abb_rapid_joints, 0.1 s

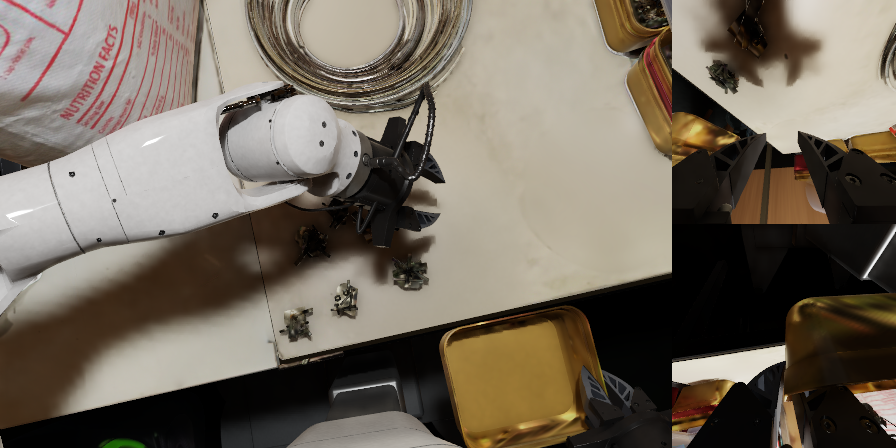R joints -16 49 -81 -124 -143 26 7, 32 -287 91, 66 15 -73, -3 98 17, 3. L joints 24 -66 10 -95 141 -28 33, 277 -137 122, -19 -60 -78, 95 -30 0, 49. Camera 165 -43 852, 14 4 -99, -17 -98 -7
T_ROB_R: MoveAbsJ [-16.1,49.1,-81.1,-123.7,-143.0,25.7,7.4], vmax, fine, tool0;
T_ROB_R: g_MoveTo 2.9;
T_ROB_L: MoveAbsJ [24.0,-66.0,9.7,-95.5,141.4,-27.6,32.9], vmax, fine, tool0;
T_ROB_L: g_MoveTo 49.0;

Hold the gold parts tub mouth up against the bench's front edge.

T_ROB_R: MoveAbsJ [-10.8,49.9,-85.6,-119.9,-145.1,25.9,8.8], vmax, fine, tool0;
T_ROB_R: g_MoveTo 0.0;
T_ROB_L: g_MoveTo 49.8;
